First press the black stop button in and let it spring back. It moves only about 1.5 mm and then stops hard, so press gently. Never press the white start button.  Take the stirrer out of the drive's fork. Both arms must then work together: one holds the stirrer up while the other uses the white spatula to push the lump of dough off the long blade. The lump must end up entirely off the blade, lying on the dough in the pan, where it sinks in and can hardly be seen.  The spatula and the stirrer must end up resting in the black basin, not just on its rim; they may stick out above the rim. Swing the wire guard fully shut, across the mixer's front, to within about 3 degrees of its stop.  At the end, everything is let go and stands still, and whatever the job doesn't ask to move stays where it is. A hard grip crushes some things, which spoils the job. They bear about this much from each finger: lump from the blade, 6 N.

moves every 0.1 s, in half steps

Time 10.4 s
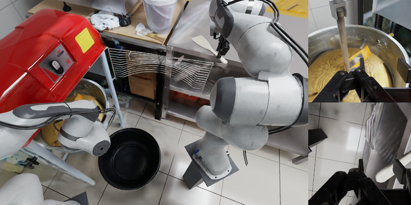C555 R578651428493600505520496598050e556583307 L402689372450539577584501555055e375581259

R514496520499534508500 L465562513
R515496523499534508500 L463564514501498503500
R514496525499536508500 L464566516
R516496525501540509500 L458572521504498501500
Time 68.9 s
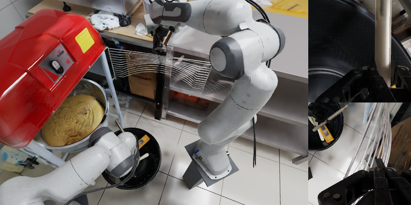C555 R494670456470595496484499599000e561581350 L446825385519553582575438523024e451676309

L499506491
L497504490
L497504490
L495504490
L495504490
L495504490
L495502490
L495502490
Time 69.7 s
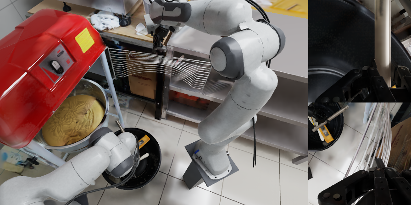C555 R494670456470595496484499599000e561581350 L446825385520553582575438522024e451677309

L495502490497498501533
L495502490497498501533
L495502490497498501533
L501496498500500500525
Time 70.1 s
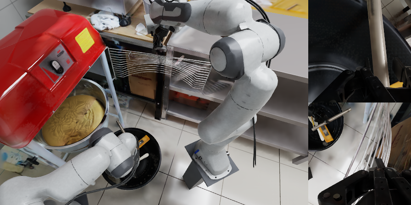C555 R494670456470595496484499599000e561581350 L446827383519555581576439524046e451677309

L502490505503498499516
L502488507503498499507
L501488509
L501490509
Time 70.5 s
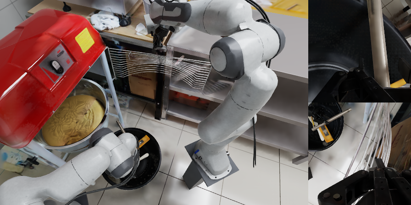C555 R494670456470595496484499599000e561581350 L446827383519555581576439524058e451677309

L502490507
L500492506
L496494505
L495496502
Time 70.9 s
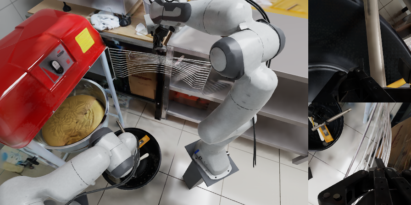C555 R494670456470595496484499599000e561581350 L447826384519555581576439523058e451676309

L493498502
L494498500
hold
L496488488
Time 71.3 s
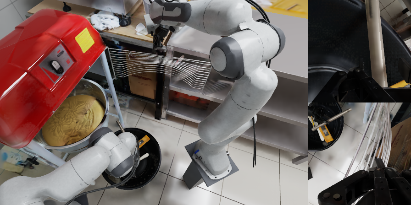C555 R494670456470595496484499599000e561581350 L445825384519555582576439524058e451676309

L496478475
L492460452
L490442434
L491428422e552430453
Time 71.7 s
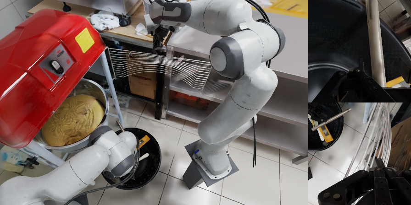C555 R494670456470595496484499599000e561581350 L443822378518554582576439524058e453671308

L491420416499504502500e558424441
L503412422497506514500
L512406434497510525500
L521400450497514537500
